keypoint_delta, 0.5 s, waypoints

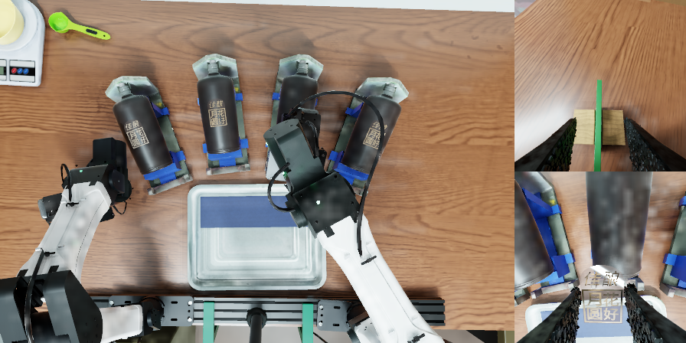R 63 683 74, -8 91 41, 99 13 -9, 35. L -413 781 -48, -75 62 -24, -30 0 95, 42. Camera 851, 0 100 4, 100 0 0

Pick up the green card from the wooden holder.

R517495571515496515506492515 L499505496513500459487499539
